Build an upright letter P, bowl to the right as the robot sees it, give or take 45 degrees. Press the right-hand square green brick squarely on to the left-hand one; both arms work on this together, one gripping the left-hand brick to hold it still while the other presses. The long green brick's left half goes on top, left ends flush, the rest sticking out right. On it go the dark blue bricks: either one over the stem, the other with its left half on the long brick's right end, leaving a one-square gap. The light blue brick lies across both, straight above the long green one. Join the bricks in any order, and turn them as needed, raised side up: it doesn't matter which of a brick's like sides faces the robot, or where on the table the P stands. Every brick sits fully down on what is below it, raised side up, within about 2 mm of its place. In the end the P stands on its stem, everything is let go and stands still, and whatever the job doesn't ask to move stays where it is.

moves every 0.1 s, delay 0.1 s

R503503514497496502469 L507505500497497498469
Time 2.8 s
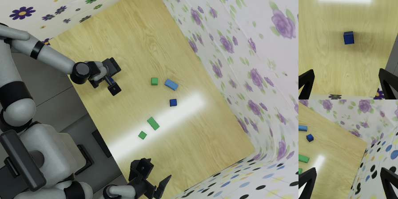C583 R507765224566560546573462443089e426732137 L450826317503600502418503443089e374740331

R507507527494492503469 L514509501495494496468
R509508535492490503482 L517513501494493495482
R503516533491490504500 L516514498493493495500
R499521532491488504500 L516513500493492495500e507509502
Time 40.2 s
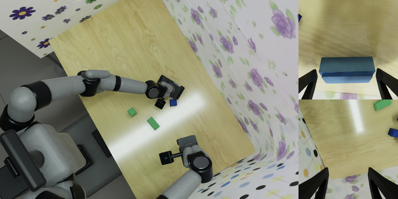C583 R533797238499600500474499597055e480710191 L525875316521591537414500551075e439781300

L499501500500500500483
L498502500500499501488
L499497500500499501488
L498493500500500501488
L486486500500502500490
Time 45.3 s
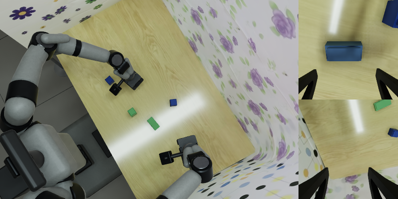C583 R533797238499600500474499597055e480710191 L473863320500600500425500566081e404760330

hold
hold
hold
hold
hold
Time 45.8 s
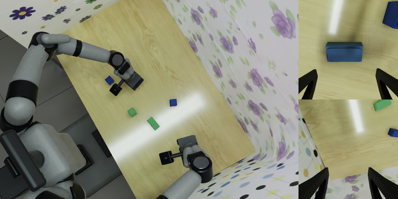C583 R533797238499600500474499597055e480710191 L474863320500600500424500566081e404760330

L500506497
L500512494500501501500
L499518495
L500518498
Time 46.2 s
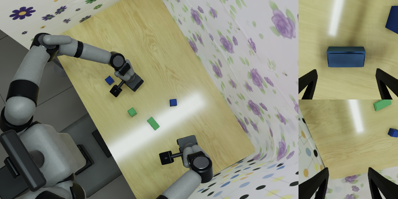C583 R533797238499600500474499597055e480710191 L473866318498600499425499566081e405762329

L501515501
L503507500
L504505499
L503506500
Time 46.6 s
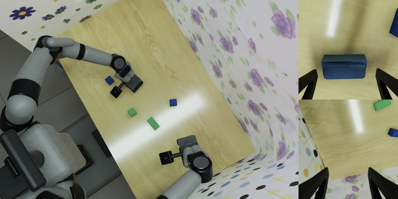C583 R533797238499600500474499597055e480710191 L473872318497600500425498566081e407766328

L502508500
L502507500
L503505499
L503505499
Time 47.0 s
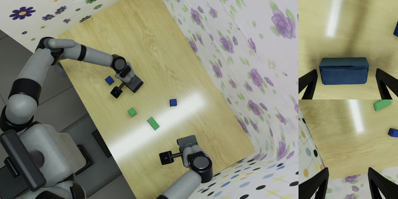C583 R533797238499600500474499597055e480710191 L473874318497600500425498566081e407767328

L502505500
L502504500
L502502500
L503500500
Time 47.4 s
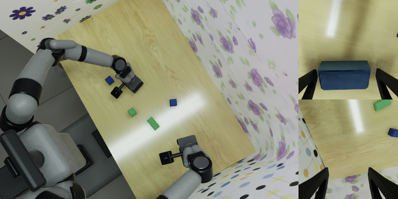C583 R533797238499600500474499597055e480710191 L473876318497600500425498566081e408769327

L502500500
L502500500
hold
hold
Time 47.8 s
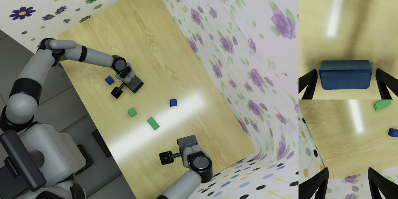C583 R533797238499600500474499597055e480710191 L473876318498600500425498566081e408769327

hold
L501500501500500499470
L502500501500500499470
L501500501500500500483
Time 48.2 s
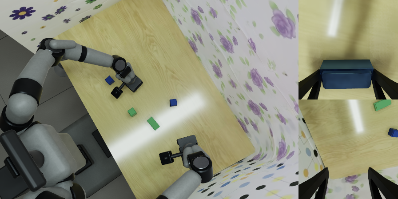C583 R533797238499600500474499597055e480710191 L473876318499600500425499566065e408769327

L500500501500500500489
L500500501500500500489
L500500501500500500489
L500496500
L500492500
L492474500500503500490
L484458502500505501490
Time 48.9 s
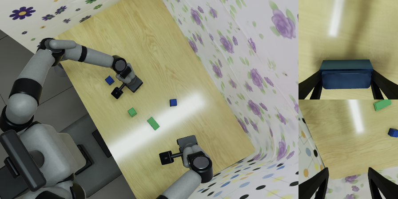C583 R533797238499600500474499597055e480710191 L474874317500600499426501567063e407767328

L473463507501504501490
L467476508502503501490
L464487504501503502490
L470490502
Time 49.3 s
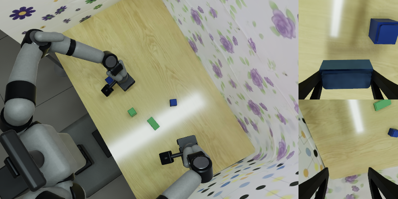C583 R533797238499600500474499597055e480710191 L464862317499600499431500572063e398756331

L477491504
L480494503
L483496503
L487496502
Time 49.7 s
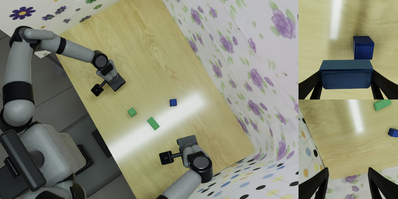C583 R533797238499600500474499597055e480710191 L454860317498600499432499573063e391751332

L490496502
L491497501
L495498502
L498501502
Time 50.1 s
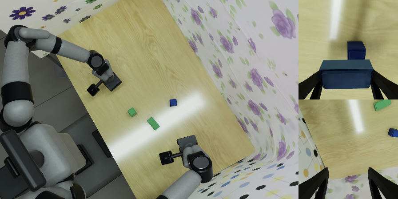C583 R533797238499600500474499597055e480710191 L450859317498600499432499573063e389749332

L500503502
L500505501
L499505501
L499506500
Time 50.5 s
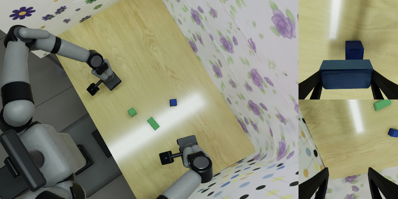C583 R533797238499600500474499597055e480710191 L450859318498600500432499573063e388750332

L500504500
L500502500
hold
hold
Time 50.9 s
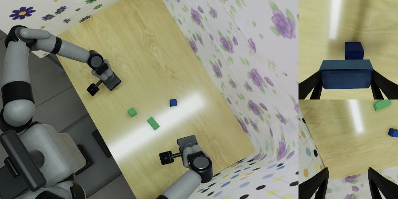C583 R533797238499600500474499597055e480710191 L450861318498600499432499573063e389750332

L501503499
L501505498501500499490
L500506497
L498505497500501499490
L499504497
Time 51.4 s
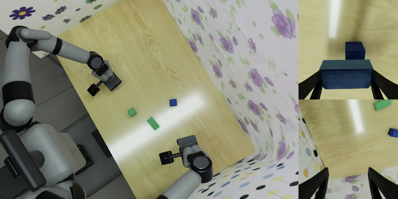C583 R533797238499600500474499597055e480710191 L450862318499600501432499573063e389751332

L499504499
L499504499
L499504499
L499503500
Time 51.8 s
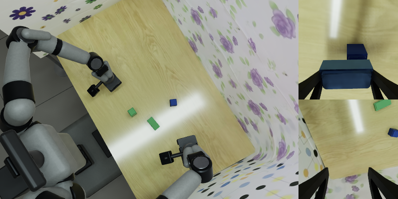C583 R533797238499600500474499597055e480710191 L450863317500600500432500574063e389752332

L499502500
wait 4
L499502499
L499504499
L499504499
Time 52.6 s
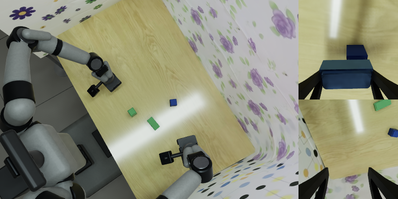C583 R533797238499600500474499597055e480710191 L450864317500600500432500574063e389753332

L499503499
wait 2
L500501501
hold
L500501500
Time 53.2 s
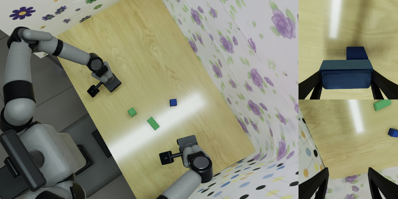C583 R533797238499600500474499597055e480710191 L450865317500600500432500574063e389753332

L500501500
L500502499
L500502500
L498503499
L497505499
L495506498500500501490
L494506497
L493506497499500502490
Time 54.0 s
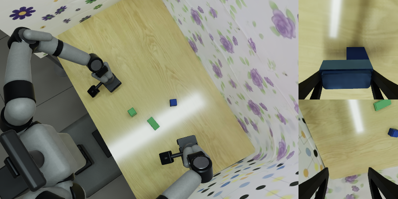C583 R533797238499600500474499597055e480710191 L450866317500600501432500574063e390754332

L492507497
L492507497
L493507497
L493506497
L492506497
L492506497
L492507497
L492506497
L492506497
L496500498
L500494500500500501490
L514490496500495500490
L526487491500491500490
L536484488500491500490
L537487486500490500490
